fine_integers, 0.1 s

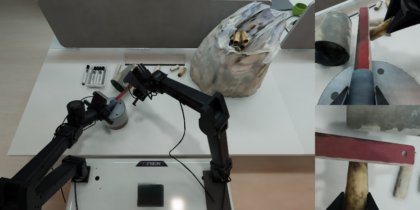R 364 53 117, 41 30 -86, 82 -54 20, 23. L 281 184 133, 73 -55 -41, -62 -79 -4, 26. Camera -158 -18 879, 51 -1 -86, 0 -100 1
36423,5250,11730,-25831,-14851,-8053,2298,28084,18394,13266,22610,-8175,14783,2590

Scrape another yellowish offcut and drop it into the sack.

35380,6934,12465,-25852,-15972,-6962,0,27258,18013,12231,22645,-8216,14017,0
